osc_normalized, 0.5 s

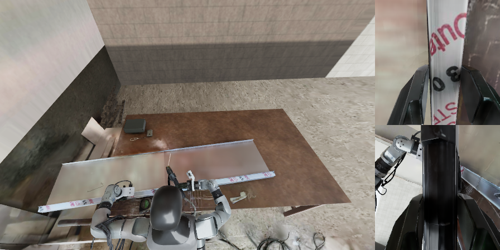R 226 1 137, 1 99 -12, 39 -11 -91, 28. L 197 343 39, 7 -12 -99, -99 -11 -6, 30. Camera -69 -64 1052, 66 0 -75, -1 -100 0

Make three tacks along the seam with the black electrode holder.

[0.086, 0.066, -0.088, -0.480, -0.366, -0.291, 1.00, 0.000, 0.000, 0.000, 0.000, 0.000, 0.000, 1.00]
